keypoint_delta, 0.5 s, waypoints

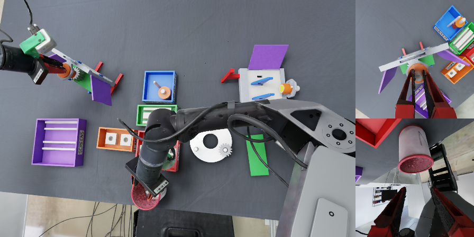R -199 515 -119, -40 64 -66, 78 -14 -61, 46. L -437 468 220, 22 96 19, 61 2 -79, 15. Camera 676, -19 97 13, 98 19 0

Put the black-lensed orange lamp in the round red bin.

R500500500497501503504499497 L522501486458499549461501500
